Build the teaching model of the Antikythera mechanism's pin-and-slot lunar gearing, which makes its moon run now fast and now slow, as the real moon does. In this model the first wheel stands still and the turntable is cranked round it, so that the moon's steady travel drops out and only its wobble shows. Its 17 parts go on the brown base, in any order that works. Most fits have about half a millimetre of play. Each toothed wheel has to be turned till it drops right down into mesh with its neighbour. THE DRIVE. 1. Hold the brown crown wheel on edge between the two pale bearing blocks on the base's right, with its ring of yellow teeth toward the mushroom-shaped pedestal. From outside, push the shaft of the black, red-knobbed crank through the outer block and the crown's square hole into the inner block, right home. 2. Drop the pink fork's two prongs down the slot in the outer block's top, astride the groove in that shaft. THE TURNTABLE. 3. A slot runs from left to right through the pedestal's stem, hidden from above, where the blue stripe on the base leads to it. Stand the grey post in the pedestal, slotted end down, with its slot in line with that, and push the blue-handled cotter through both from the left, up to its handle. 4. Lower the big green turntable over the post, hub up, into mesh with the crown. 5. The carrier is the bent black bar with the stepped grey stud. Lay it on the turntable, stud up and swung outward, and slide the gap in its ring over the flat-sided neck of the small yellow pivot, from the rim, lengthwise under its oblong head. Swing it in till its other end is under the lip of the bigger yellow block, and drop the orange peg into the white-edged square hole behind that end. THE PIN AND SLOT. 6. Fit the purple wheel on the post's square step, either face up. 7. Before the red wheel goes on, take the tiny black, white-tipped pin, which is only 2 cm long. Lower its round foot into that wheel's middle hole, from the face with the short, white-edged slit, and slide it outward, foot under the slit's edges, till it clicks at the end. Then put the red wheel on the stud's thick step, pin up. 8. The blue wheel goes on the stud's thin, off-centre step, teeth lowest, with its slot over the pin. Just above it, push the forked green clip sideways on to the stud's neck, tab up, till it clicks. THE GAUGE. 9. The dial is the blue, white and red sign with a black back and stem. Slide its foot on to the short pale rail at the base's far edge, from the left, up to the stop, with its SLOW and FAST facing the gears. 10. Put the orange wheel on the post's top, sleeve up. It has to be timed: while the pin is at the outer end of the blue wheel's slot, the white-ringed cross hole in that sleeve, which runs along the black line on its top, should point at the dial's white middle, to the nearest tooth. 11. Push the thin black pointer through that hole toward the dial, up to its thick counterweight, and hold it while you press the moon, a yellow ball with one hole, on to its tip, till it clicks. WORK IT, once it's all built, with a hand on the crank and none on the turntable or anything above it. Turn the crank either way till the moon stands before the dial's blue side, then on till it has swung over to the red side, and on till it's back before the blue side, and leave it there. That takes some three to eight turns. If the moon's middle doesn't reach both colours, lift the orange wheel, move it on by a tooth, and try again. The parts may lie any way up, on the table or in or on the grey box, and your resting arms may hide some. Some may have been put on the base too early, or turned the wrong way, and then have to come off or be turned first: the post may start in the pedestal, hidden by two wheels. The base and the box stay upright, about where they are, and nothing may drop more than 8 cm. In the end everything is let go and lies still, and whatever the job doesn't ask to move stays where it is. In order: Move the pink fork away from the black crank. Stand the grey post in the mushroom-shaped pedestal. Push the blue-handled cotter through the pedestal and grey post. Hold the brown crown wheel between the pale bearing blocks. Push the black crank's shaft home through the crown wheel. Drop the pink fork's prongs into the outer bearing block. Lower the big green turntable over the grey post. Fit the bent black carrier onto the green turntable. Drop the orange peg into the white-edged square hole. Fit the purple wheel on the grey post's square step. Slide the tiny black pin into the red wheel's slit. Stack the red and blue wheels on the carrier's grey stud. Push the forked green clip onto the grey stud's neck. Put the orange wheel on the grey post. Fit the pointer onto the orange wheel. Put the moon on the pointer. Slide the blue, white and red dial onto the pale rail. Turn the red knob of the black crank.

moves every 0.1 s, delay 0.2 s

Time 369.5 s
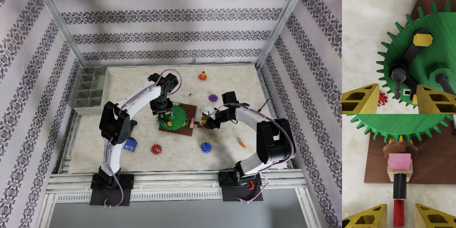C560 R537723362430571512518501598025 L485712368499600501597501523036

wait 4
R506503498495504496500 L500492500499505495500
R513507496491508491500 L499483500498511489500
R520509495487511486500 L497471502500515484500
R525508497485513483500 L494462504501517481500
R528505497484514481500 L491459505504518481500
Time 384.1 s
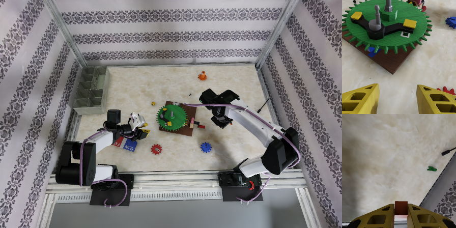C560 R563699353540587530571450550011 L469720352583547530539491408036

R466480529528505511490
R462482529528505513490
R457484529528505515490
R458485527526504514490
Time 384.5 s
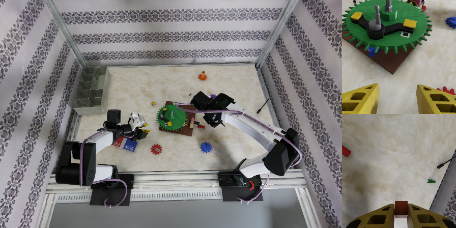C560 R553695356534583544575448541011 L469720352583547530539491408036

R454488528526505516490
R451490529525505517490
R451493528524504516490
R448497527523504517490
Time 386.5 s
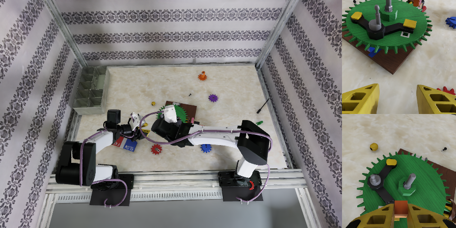C560 R494707359485556581597492523011 L469720352583547530539491408036

R489507503507505509490
R491509504507505507490
R492510504507504506490
R493512503506504505490
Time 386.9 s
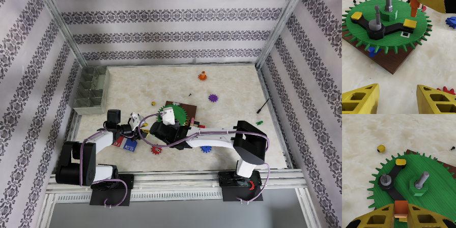C560 R492708358484555582597495522011 L469720352583547530539491408036

R494511502506504505490
R493507503506504506490
R493505503507503506490
R493503503507503506490
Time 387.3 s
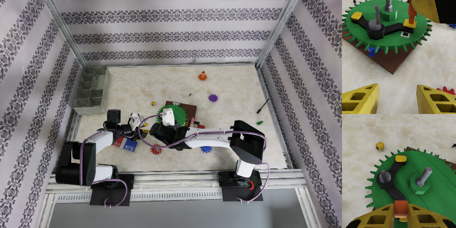C560 R492711358485556582597494522011 L469720352583547530539491408036

R493503503507503506490
R493502503506503505490
R493501503506503505490
R493500503506503505490
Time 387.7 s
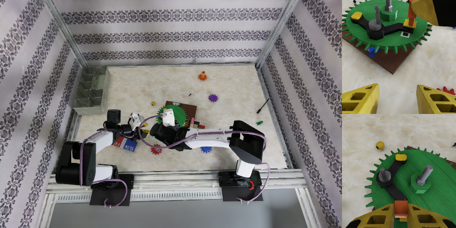C560 R492712358485555582597495522011 L469720352583547530539491408036

R494498503505503506490
R495497502503502505490
R496498502501501504490
R496497501
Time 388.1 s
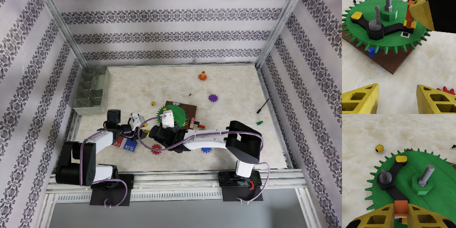C560 R491712359486551585598496519011 L469720352583547530539491408036

R497498501
R498498500
hold
hold
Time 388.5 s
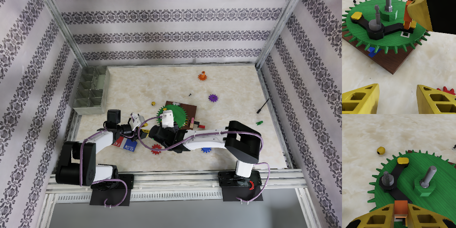C560 R491712359485550585598498519011 L469720352583547530539491408036

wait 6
R499501501
R499503501
R499506500
R499508500
R499507500
R499506500
R499506500
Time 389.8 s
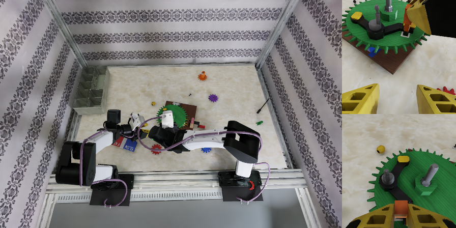C560 R491714359485550585598497519011 L469720352583547530539491408036

R500507500
R501507500
R502507501
R502508500
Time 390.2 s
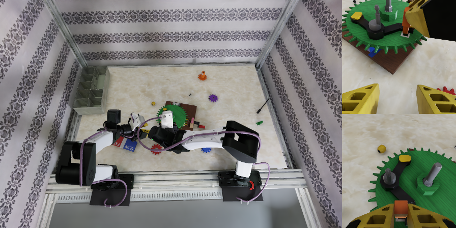C560 R490714359485550585598498519011 L469720352583547530539491408036

R503509499
R503510499
R504509499
R504509499
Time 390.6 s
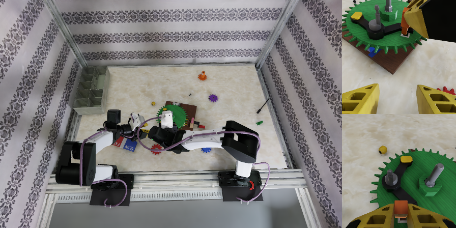C560 R490714359484550585598499519011 L469720352583547530539491408036

R504508499
R504509499
R504507499
R502505500
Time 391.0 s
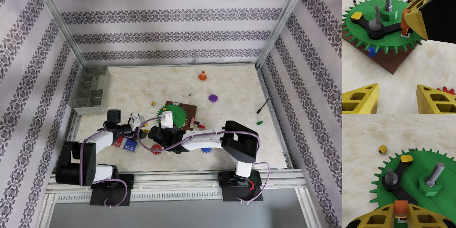C560 R490715359484550585598499519011 L469720352583547530539491408036

R502504500
R502504499
R503504499
R502504500
